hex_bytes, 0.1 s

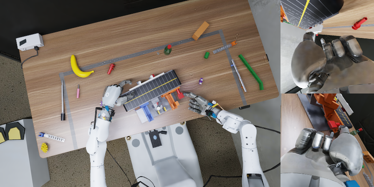R 259 1063 111, -94 -6 33, 8 -100 4, 29, tips -62 -145 230, -60 -182 229, -28 -145 132, -7 -147 129, 13 -153 122. L -43 991 135, 63 71 32, -31 -14 94, 34, tips -68 146 218, -69 192 220, -33 152 123, -12 154 120, 8 159 113. Camera 1133, 0 99 11, 100 0 0

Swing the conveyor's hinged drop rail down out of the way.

800800800800800800AB28008008008008008008008008008008008008008008007FA805829800800800A5F800800800800800800800800800800800800800800800
